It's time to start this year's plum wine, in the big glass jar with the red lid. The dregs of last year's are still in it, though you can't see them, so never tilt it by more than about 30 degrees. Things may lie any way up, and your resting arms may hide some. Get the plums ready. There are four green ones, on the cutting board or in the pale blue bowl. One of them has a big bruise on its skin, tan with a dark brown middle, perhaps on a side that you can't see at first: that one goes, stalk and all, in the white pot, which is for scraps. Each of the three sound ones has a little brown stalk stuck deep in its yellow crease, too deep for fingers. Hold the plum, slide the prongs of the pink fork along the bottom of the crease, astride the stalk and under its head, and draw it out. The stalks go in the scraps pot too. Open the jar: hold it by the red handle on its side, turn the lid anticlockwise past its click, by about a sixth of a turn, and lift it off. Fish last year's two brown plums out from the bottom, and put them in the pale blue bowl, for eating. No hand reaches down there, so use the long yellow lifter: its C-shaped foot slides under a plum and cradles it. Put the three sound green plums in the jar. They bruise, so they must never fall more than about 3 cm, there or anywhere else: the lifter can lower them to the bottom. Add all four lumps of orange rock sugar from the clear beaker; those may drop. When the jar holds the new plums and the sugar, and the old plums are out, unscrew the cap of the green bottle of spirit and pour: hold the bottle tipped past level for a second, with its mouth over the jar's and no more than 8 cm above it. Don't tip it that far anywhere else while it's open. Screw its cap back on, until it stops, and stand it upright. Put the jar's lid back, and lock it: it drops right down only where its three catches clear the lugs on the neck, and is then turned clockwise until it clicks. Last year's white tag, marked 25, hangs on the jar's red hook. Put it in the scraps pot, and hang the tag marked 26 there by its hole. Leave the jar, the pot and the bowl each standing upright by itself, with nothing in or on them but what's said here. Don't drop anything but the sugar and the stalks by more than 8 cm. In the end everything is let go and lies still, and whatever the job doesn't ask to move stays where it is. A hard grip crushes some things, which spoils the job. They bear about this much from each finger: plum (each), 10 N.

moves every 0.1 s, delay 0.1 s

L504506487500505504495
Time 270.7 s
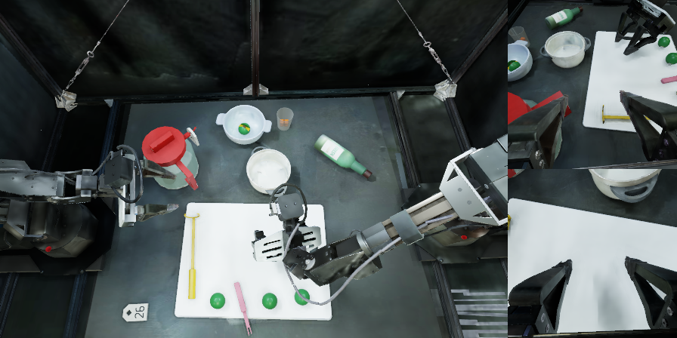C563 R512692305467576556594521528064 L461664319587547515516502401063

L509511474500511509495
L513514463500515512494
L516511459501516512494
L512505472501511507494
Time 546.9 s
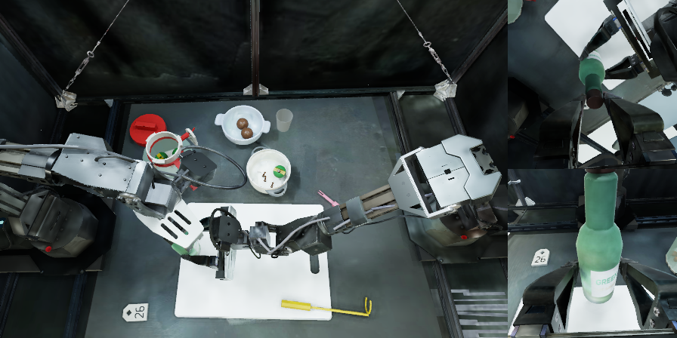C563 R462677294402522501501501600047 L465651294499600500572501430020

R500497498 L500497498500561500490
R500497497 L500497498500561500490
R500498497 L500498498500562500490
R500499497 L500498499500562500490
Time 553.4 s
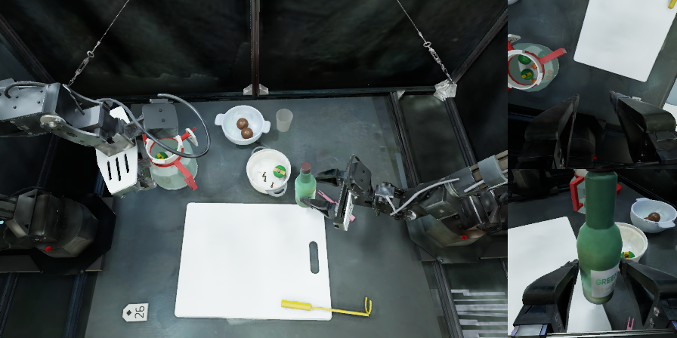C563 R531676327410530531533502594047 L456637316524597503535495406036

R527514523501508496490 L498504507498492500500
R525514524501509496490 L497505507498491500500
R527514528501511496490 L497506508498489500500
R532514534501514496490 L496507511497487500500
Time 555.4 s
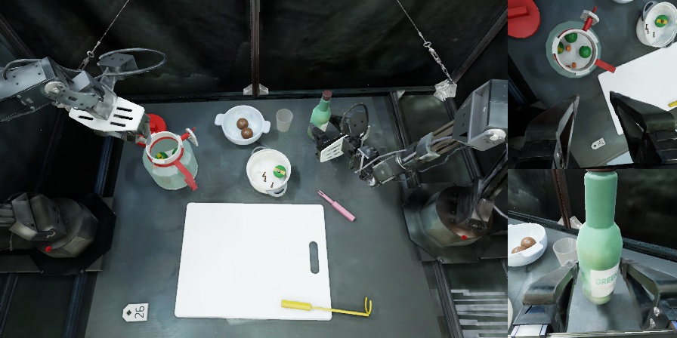C563 R545683380450519584586503551047 L443645342524596514594481472036

R504522501500501497490 L493518521495479502500
R505515500500501497490 L493517521495479502500
R505511500499501497517 L493519521494479502500
R504510499499500497517 L492519520494479502500
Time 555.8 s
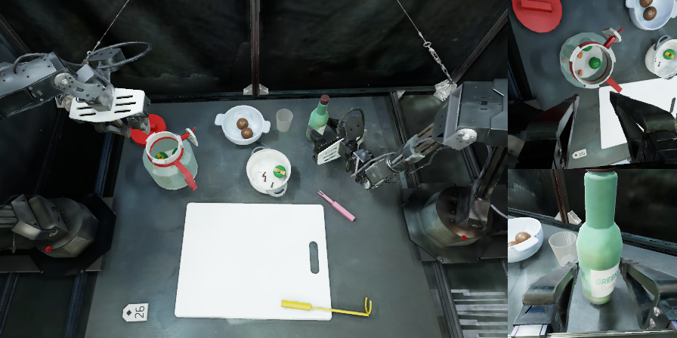C563 R545687380450518585587503550047 L439649349520597516598480500036

R504510499499500497515 L492520521494479502500
R505510499499500497500 L493520520494480502500
R510505489 L492522520493479502500
R515499478 L493522520493479502500
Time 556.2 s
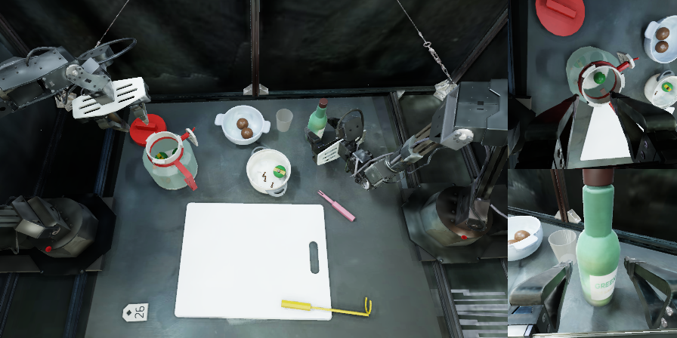C563 R545688380451519585587502550062 L435654357515598515594481528036

R517492469 L492523520494479502500
R514487466 L493523520494480502500
R510483466500498499500 L493523520494480502500
R505482466500497498500 L492524520493479502500
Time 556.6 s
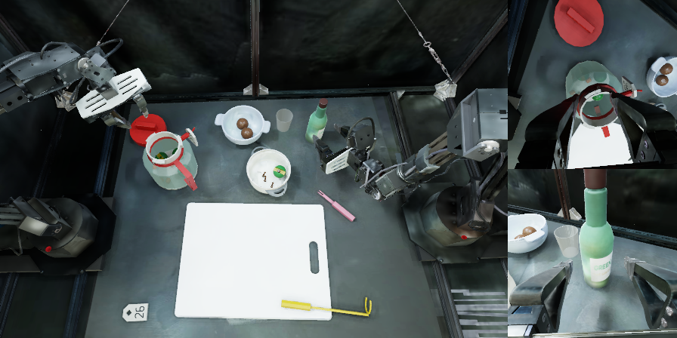C563 R549684371451519585587502550062 L431661364511599513583484554036

R493484467499496498500 L493522518494481501500
R484487468499496498500 L495520517495483501500
R482491473499496498500 L498516513496486501500
R475492475499496499474 L498515513496487501500
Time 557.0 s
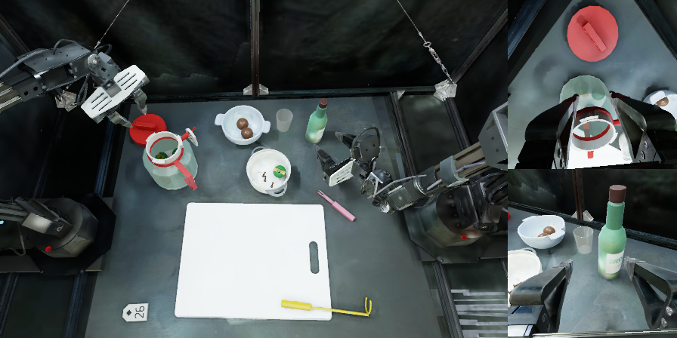C563 R547678360447520583585501553062 L427668370507599509567489573036

R470493476499497499474 L498515514497487501500
R467494475500497499485 L498515514497487500500
R464497475500496500500 L498514514497487500500
R463499476500496499500 L498515514497486500500
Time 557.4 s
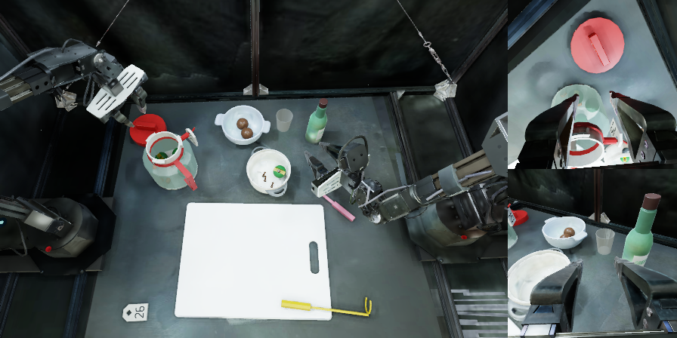C563 R537675352445520581583502556038 L424673374504600507554492584036

R463500477500497499500 L499516513497486501500
R462502477500496499500 L499517513497486501500
R460502478500496499500 L499517513497486501500
R460503480500497499500 L499517513497486500500
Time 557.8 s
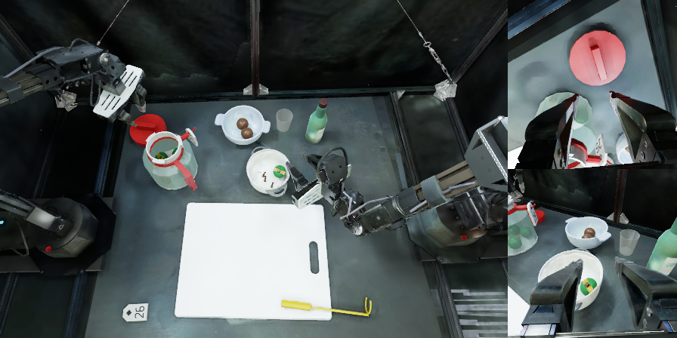C563 R524674345442520579581502558038 L422679378503600505537495593036

R459504481499497499500 L499517511497487500500
R458504480499496499500 L499517511497487501500
R459505481500496499500 L500517510497487501500
R459505482500496500500 L501511507498492500500
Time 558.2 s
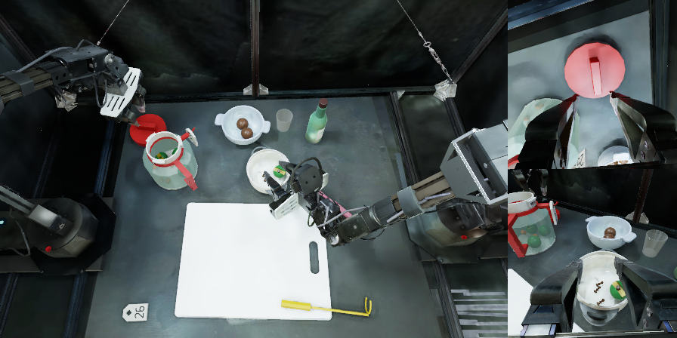C563 R511675339441521578580501560038 L420684381501600502520498598036

R458506482500496500500 L502505504499497500500
R458506483500496500500 L503501501
R457507484500496500500 L504501500
R457508484500496500500 L504501500
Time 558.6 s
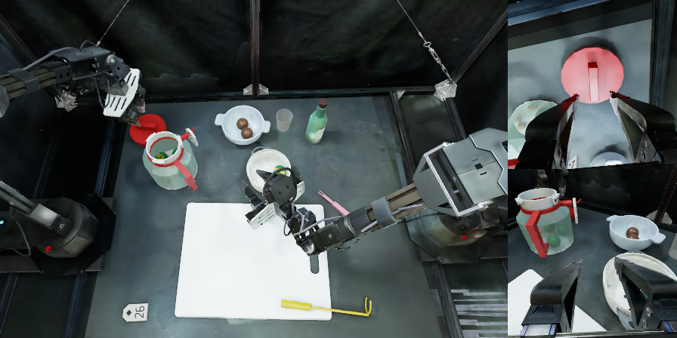C563 R497678335439521576578501563038 L420686382501600501515498599036

R457508485500496500500 L504501500
R459508487500496500500 L504501500
R462507489500496500500 L502501499
R468506492500497500500
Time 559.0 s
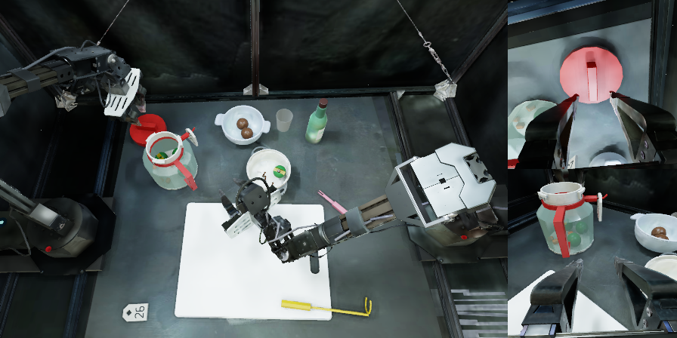C563 R484682330436521574576501565038 L420686383501600501515499599036

R473503494
R480500496
R483500497
R485500498500498501500
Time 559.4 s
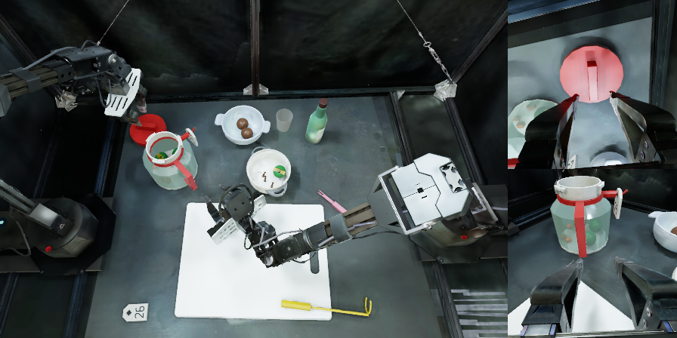C563 R476685328435521573575500566038 L421686383501600501515499599036

R486499499
R487498500
R488497499
R488497499
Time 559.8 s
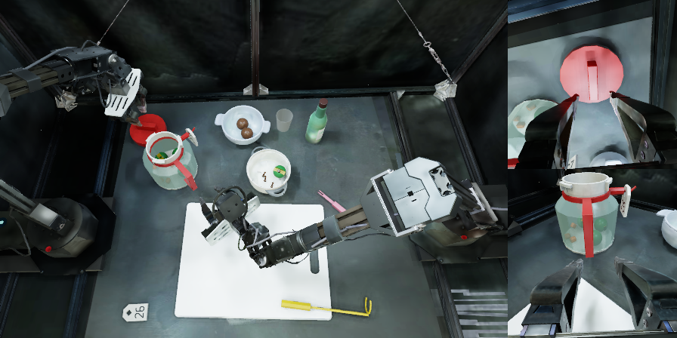C563 R473687328435522572574501567038 L421687383501600501515499599036

R488496499500498501500
R491496499
R493494500
R495493500
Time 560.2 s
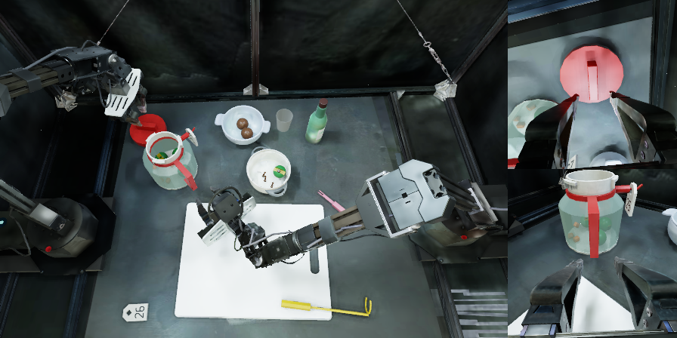C563 R470688328434522572574501567038 L421687383501600501515499599036

R495493499
R495493498
R496494498
R497495499
R498495499
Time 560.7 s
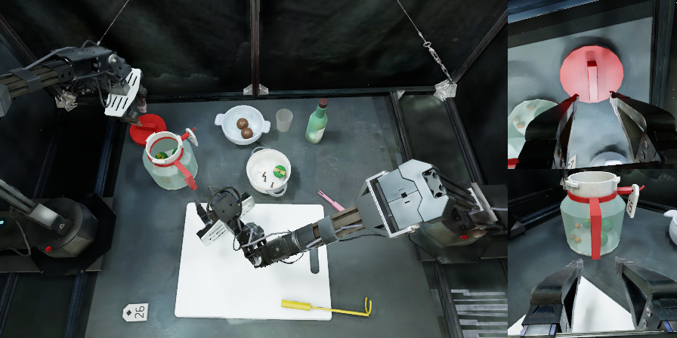C563 R470687327434521572573501568038 L421687383501600501515499599036

R498496499
R499496500
R500497500
R500498500
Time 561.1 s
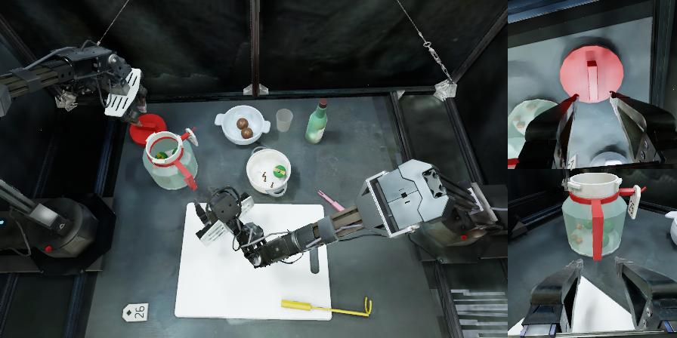C563 R469687327433521571573501568038 L421687383501600501515499599036

R500498500
R500498500
R500498500
R500498500
R500498500
R500498500
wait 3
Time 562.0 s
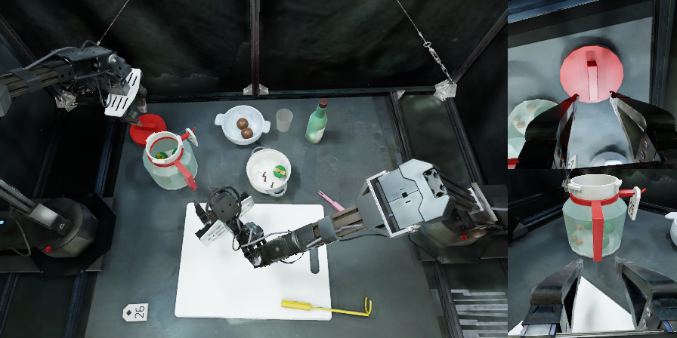C563 R469686327433521571573501568038 L421687383501600501515499599036

hold
L501508500
L500516501
L500521500
L500524498
L499524497
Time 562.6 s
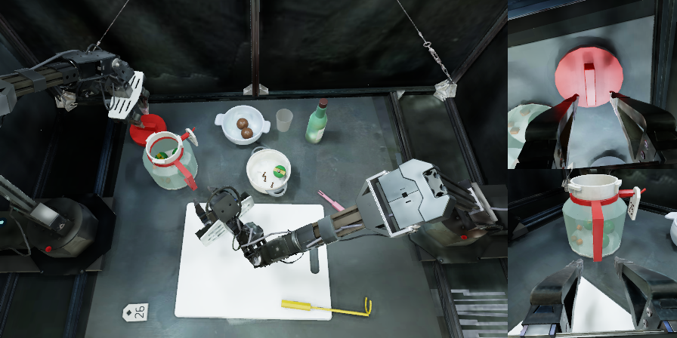C563 R469686327433521571573501568038 L421691384502600502515498599036

L498524497
L498516496
L498509496
L498504496
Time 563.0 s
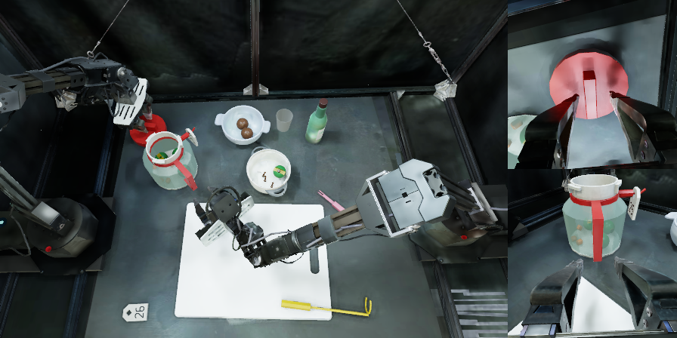C563 R469686327433521571573501568038 L421697384502600502515498599036

L498503496
L498502496499500501464
L498503496499500501464
L498502497499500500479
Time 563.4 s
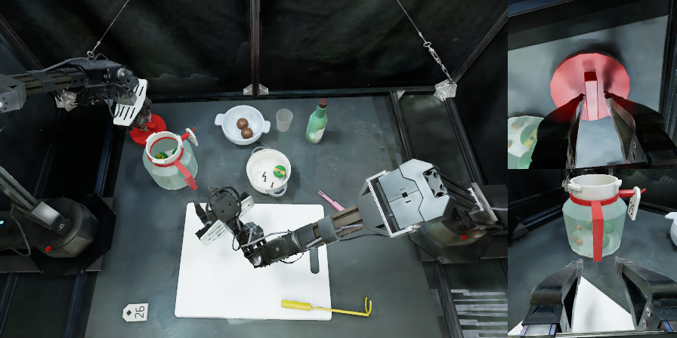C563 R469686327433521571573501568038 L421697384501600501515498599018

L499501498499500500488
L499501498499500500488
L499501498499500500488
R494502507 L499501498
R489503514 L499501498
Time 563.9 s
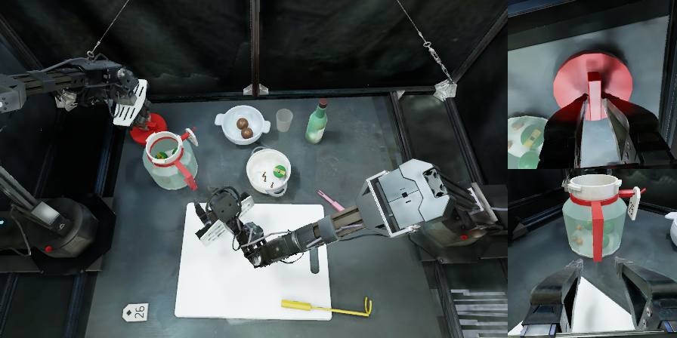C563 R469686327433521571573501568038 L421698383501600501515498599014

R485505520 L499489499
R485510522 L499476499500501500490
R486511518 L496463503501505500490
R486510515 L495453510503509499490
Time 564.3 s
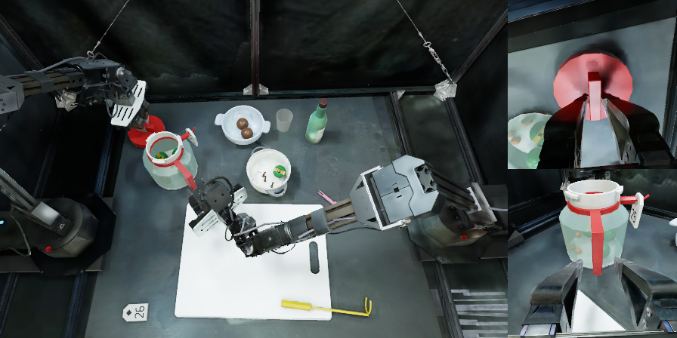C563 R464686333433521571573502568038 L420695381500600498516502599014

R489509511 L494457512503508499490
R494508506 L493456510503510499490
R497507502 L494453509504513499490
R498506500 L495454508504512498490
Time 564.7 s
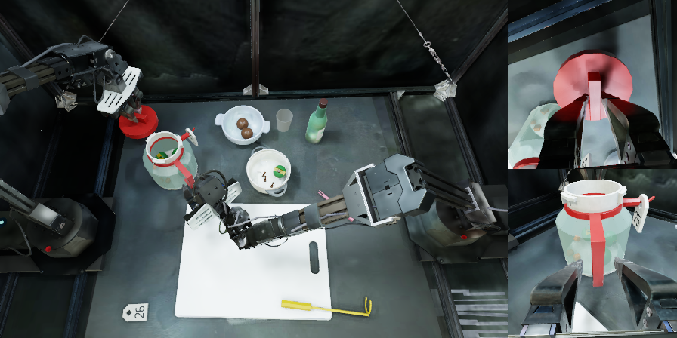C563 R461687337433521571573502568038 L418683382500600497530503595014

R498506500 L497454504504513498490
R499506500 L499452500503514499490
R499506500 L500458500504512499490
R499505500501500499463 L505459496504514499490
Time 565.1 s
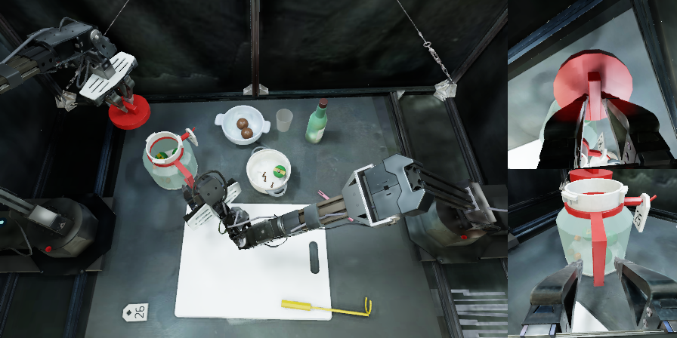C563 R461687337433521571573502568038 L417670381500600497546503589014

R500503500500500499463 L509458491504517499490
R500501500500500499478 L509465493504513499490
R500501500500500500487 L512468489504514498490
R500501500500500500487 L515468484503516499490
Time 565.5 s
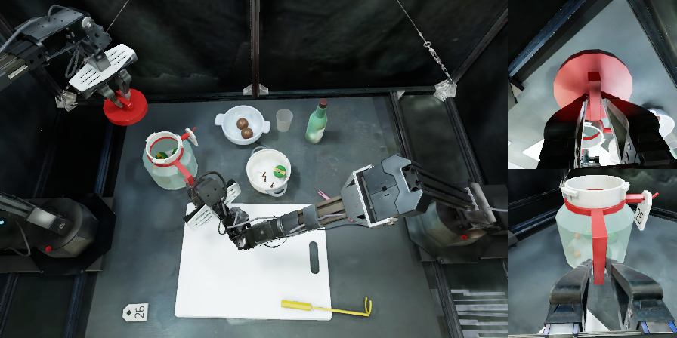C563 R461688337433521571573501568014 L419661377500600497561503580014

R500500500500500500487 L514473488504513498490
L519477484504514498490
L521480481504516498490
L519483484503513499490
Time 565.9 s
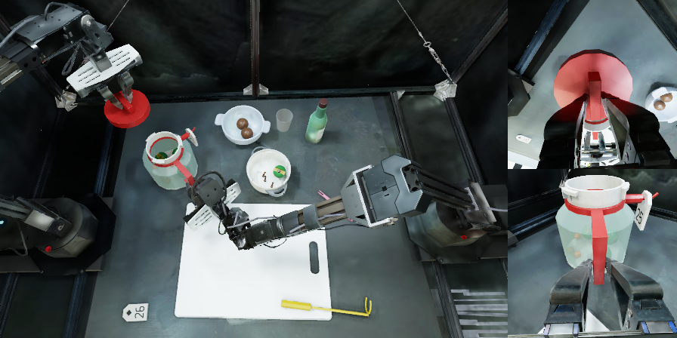C563 R461688337433521571573501568014 L424655371500600497573502568014

L521488482503514499490
L523492479503515498490
L521493482503513498490
L522500480502513499490
